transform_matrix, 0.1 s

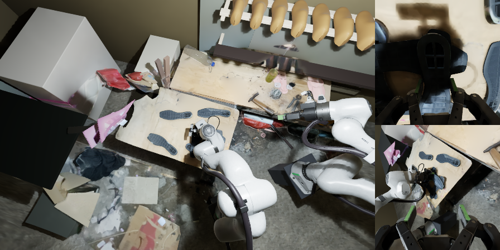R 401 -155 392, 36 60 -72, -1 -77 -64, 86. L 532 204 42, 9 -8 -99, 82 -56 12, 55. Camera 380 416 1349, 20 -10 -98, -43 -90 0
right matrix: 0.933 -0.013 0.361 0.401 -0.242 -0.765 0.597 -0.155 0.268 -0.643 -0.717 0.392; gripper: 0.086
left matrix: 0.569 0.817 0.091 0.532 0.822 -0.564 -0.076 0.204 -0.011 0.119 -0.993 0.042; gripper: 0.055

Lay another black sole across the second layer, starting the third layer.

right matrix: 0.933 -0.013 0.360 0.401 -0.241 -0.765 0.597 -0.155 0.268 -0.643 -0.717 0.392; gripper: 0.085
left matrix: 0.569 0.817 0.096 0.532 0.822 -0.562 -0.088 0.204 -0.018 0.129 -0.991 0.044; gripper: 0.070
